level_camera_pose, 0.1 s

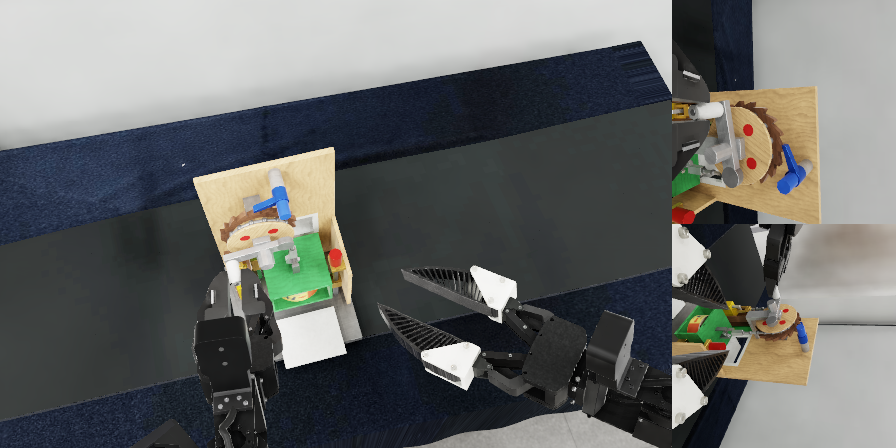R 74 781 291, -82 28 51, 53 1 85, 49. L -124 780 308, -14 37 92, 99 0 15, 16. Camera 1007, 0 90 44, 100 0 0
R519695323418528551553501585049 L469695327486537592599500515016

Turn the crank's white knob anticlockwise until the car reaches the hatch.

R519695323418528551553501585050 L471698327487537592599500514000
